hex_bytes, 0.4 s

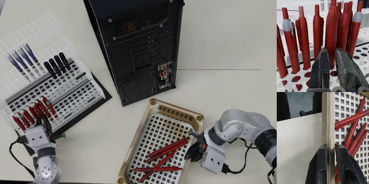R 88 792 190, -58 76 -30, -81 -49 33, 9. L -347 776 316, -28 5 96, 96 4 27, 9. Camera 868, -6 89 45, 100 7 0

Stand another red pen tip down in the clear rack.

800800800800800800FFF7F98177F97DE7FD80AFFF
